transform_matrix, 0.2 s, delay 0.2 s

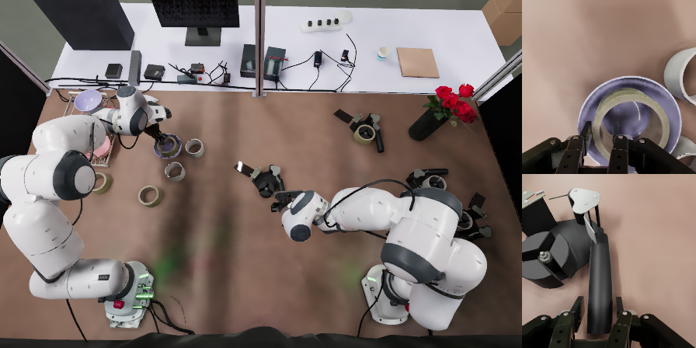R 341 -113 26, 56 6 -83, 11 -99 0, 42. L 623 488 76, -2 -2 -100, -46 -89 3, 28. Camera 3 3 1182, 38 -1 -92, 1 -100 1
right matrix: 0.822 0.110 0.558 0.341 0.089 -0.994 0.065 -0.113 0.562 -0.003 -0.827 0.026; gripper: 0.042
left matrix: 0.888 -0.460 -0.025 0.623 -0.460 -0.888 -0.020 0.488 -0.013 0.029 -0.999 0.076; gripper: 0.028

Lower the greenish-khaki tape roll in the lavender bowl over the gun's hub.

right matrix: 0.823 0.109 0.558 0.341 0.088 -0.994 0.065 -0.113 0.562 -0.004 -0.827 0.026
left matrix: 0.892 -0.452 -0.002 0.626 -0.452 -0.892 0.006 0.493 -0.005 -0.004 -1.000 0.076; gripper: 0.000
